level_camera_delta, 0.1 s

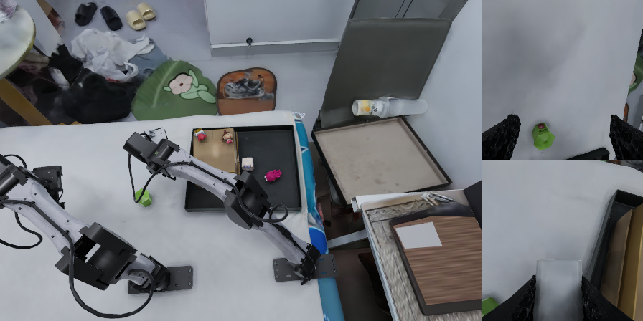R -271 821 462, -17 82 55, 95 -3 32, 35. L -538 732 309, -21 90 39, -11 -42 90, 78. Camera 959, -2 88 48, 100 2 0

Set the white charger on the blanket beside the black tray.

R458500505503485511495 L500500500500500500499
